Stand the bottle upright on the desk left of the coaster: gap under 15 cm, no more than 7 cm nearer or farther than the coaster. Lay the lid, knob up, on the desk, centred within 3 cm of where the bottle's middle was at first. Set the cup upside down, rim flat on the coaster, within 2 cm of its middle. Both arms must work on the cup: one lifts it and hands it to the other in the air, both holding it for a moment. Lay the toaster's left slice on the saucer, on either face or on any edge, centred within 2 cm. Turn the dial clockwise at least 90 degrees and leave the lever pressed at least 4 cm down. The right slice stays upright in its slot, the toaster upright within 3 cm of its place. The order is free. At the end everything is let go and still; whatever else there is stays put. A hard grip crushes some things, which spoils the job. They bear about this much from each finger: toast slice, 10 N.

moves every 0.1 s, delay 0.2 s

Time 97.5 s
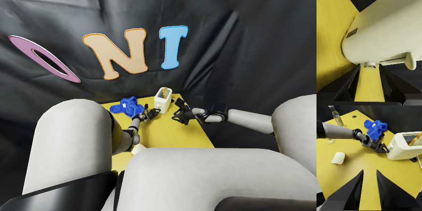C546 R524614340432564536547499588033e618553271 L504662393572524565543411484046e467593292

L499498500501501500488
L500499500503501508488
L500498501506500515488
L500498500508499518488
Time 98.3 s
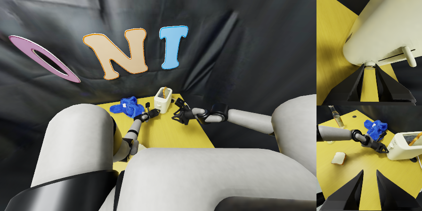C546 R524614340432564536547499588033e618553271 L503662393564536568567430474027e465599284

L500499500508500518504
L500499499508500518500
L500499499507500518500
L500499499507500518500
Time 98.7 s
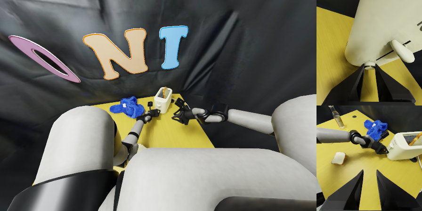C546 R524614340432564536547499588033e618553271 L503662393553544573582453468027e464601281

L500499499508500518500
L500499499508500518500
L501499499507500518500
L501498500507500518500
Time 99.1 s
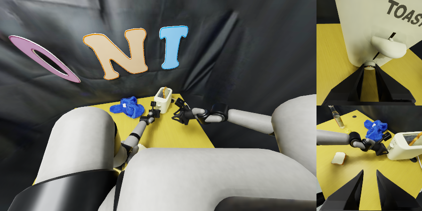C546 R524614340432564536547499588033e618553271 L503662393541548577591479464027e463601280

L501498500507501518500
L501498500508501518500
L502498500508501518500e507501499
L502498500508500518500e510502498
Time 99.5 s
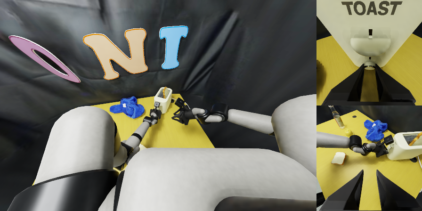C546 R524614340432564536547499588033e618553270 L502662394529549582593507464027e464601280

L502499498507499517500
L502499499507499518500
L501499500507500518500
L502497501507500518500e516503498
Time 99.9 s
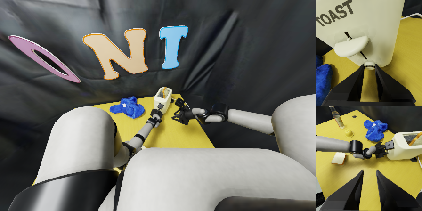C546 R524614340432564536547499588033e618553270 L502662393518546587588531465027e467601280

L501497501507500518500e518504496
L505498499506499516500
L504498500507500517500
L503497501508500518500
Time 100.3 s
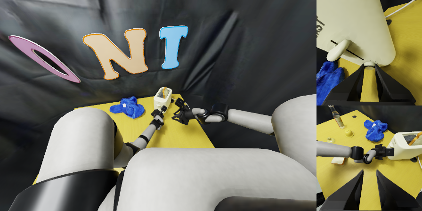C546 R524614340432564536547499588033e618553270 L501662393506539592575559470027e472602280

L503497501507500518500e525503497
L505497500504500510500
L506499498
L505499499
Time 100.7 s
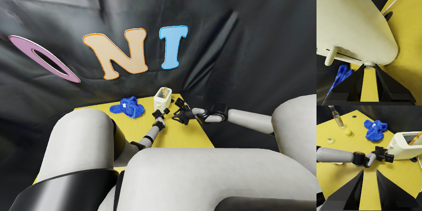C546 R524614340432564536547499588033e618553271 L501662394497532595559577476027e477602281

L504499499
L504499499
L504499499
L504499499
L503499499
L503499500
L502499500
L502497501
L502497500
L502498500
hold
L501499500
hold
L501498500
L501498500
hold
L501499500500500500519
L500499500500500500519
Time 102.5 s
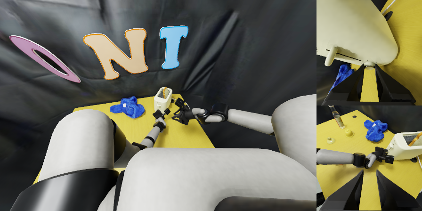C546 R524614340432564536547499588033e618553271 L502662393497531595559577476027e479602281

L500500500499500499514
hold
L499501499
L499501500
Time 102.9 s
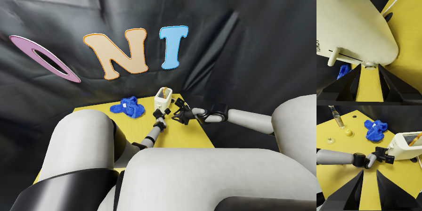C546 R524614340432564536547499588033e618553271 L502661394497530595559577477043e479602281

L498501500
L493502494
L490502488
L487500483
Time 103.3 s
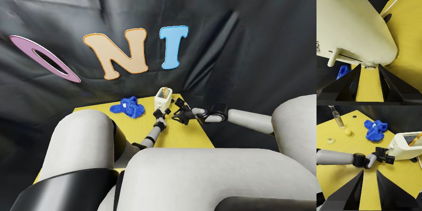C546 R524614340432564536547499588033e618553270 L503661393499531595560576476044e478604279

L483504478e499515466
L479503477494497496500e500517458
L483497478491497489500
L490488487491497486500
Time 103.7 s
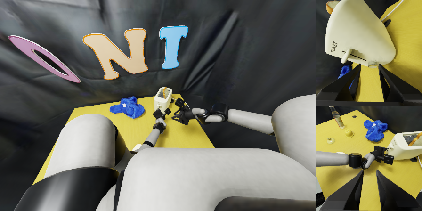C546 R524614340432564536547499588033e618553270 L501658388501532595563574475045e477607270

L489486495491497487500
L491487498490498487500
L490486498490498487500e504501491
L489489497490497487500e505501492
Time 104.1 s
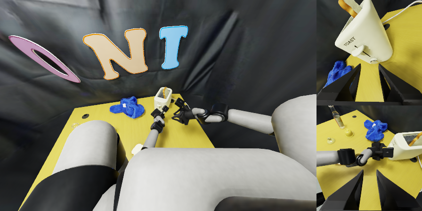C546 R524614340432564536547499588033e618553270 L502649386509541591577555468045e477610261

L490490497490496486500
L493486499491497485500
L491484500491497485500
L491486499490497486500
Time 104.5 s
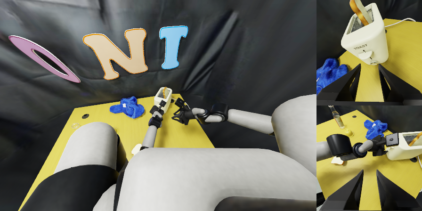C546 R524614340432564536547499588033e618553271 L502643386518550585587533463045e478611260

L493485499490497486500
L493484500491497486500
L493482502491497486500
L493489502494498492500
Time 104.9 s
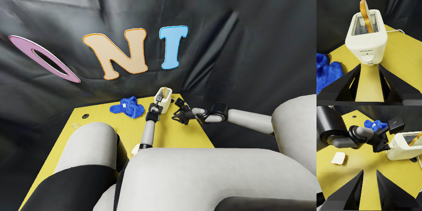C546 R524614340432564536547499588033e618553271 L502638385528556578592509461045e480610262

L492496501498498498500
L492503498
L492506497
L492506497
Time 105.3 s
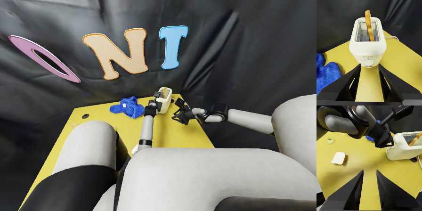C546 R524614340432564536547499588033e618553271 L502633387531556577592501461045e482610264

L492505498
L494504498
L497502498
L498501499
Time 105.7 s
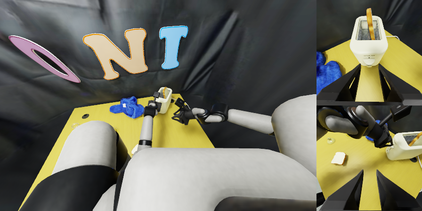C546 R524614340432564536547499588033e618553271 L501634386531557576593500462045e482610264

hold
hold
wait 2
L503502509500500500463
L506504517500499500463
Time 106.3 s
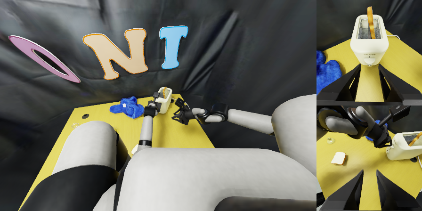C546 R524614340432564536547499588033e618553271 L500634386530557576593500463045e482610265

L508511517500500500477
L507508515
L503515508501500500506
L502519503
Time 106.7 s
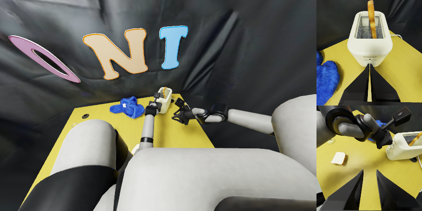C546 R524614340432564536547499588033e618553271 L502639391529558576593500464005e483609268

L503512501
L502512500
L502512500
L502514499
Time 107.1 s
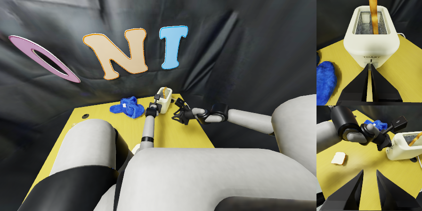C546 R524614340432564536547499588033e618553271 L502644392529557577593501464006e484608269

L502509499
L502508499
L502509499
L501511499
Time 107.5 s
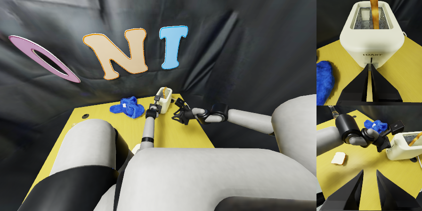C546 R524614340432564536547499588033e618553271 L502647392529557577593501464006e484608269

L502510499
L502510499
L502509499
L502505499
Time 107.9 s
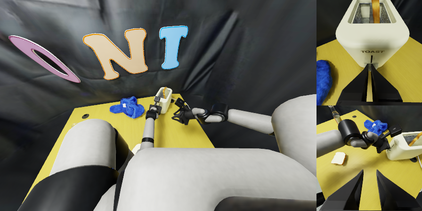C546 R524614340432564536547499588033e618553271 L502651392529557577593501464006e484608269

L501503499
L502503499
L502503499
L502503499
L501502499
L501503499
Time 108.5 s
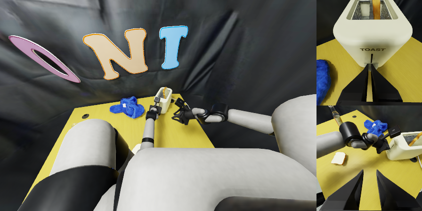C546 R524614340432564536547499588033e618553271 L502651392529557577593501464006e484608269

L501502499
L501502498
L501502498
L501501499
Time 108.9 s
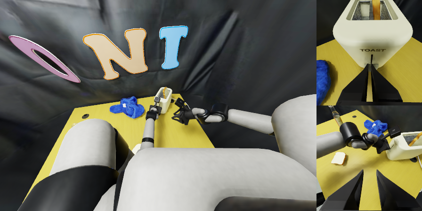C546 R524614340432564536547499588033e618553271 L502651393529557577593501464006e484608269

L501501499
L501501499
L501501499
L501501499
L498489493500501499540
L494477488500502499540
L485466479502505499540
L479460476504508499540
L475460473504509499540
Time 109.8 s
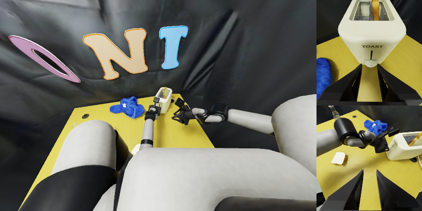C546 R524614340432564536547499588033e618553270 L499646388532557576592499461051e481610264

L473465471503509499524
L483477483502505500508
L496489494
L505495499
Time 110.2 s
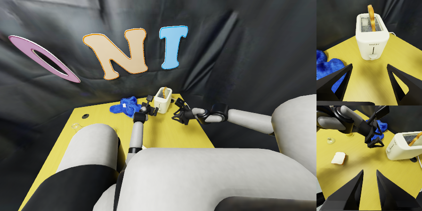C546 R524614340432564536547499588033e618553271 L488634378540553575588501453089e473612256

L504494500
L504493500
L503494500
L502495500
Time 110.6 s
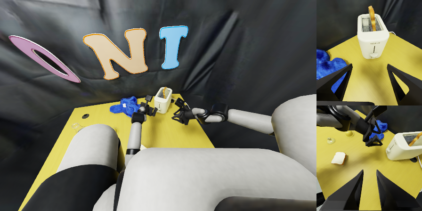C546 R524614340432564536547499588033e618553271 L489634378540554574588500452089e472612255

L500496500
L500497500
L500498500
L500498500
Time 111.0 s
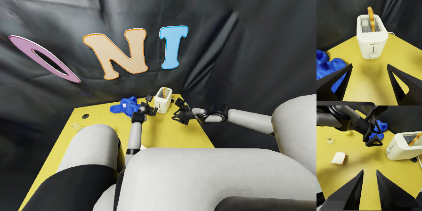C546 R524614340432564536547499588033e618553271 L490633378541553574588500452089e472612255

hold
hold
hold
hold
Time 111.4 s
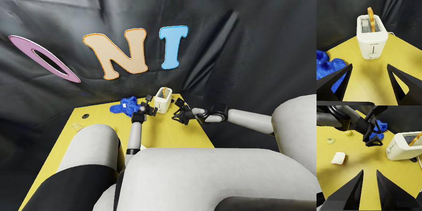C546 R524614340432564536547499588033e618553271 L490633378541553574588500452089e472612255

hold
hold
hold
hold
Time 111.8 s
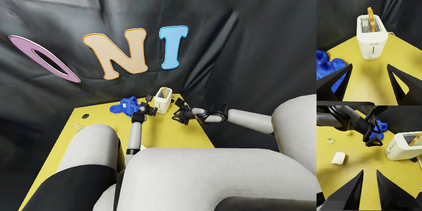C546 R524614340432564536547499588033e618553271 L490633378541553574588500452089e472612255

hold
hold
hold
hold
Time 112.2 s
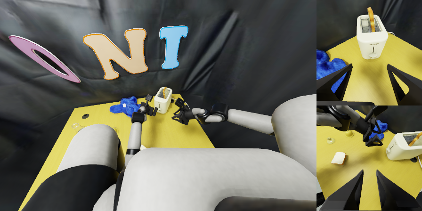C546 R524614340432564536547499588033e618553271 L490633378541553574588500452089e472612255

done
